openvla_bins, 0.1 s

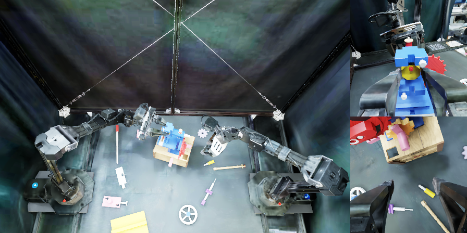R 138 141 1125, -58 33 74, 50 -57 65, 58. L -30 59 1068, 95 28 -11, -30 84 -45, 27. Camera 1231, 3 -45 -89

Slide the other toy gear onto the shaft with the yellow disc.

130 118 140 118 152 140 255 128 128 128 128 128 128 69
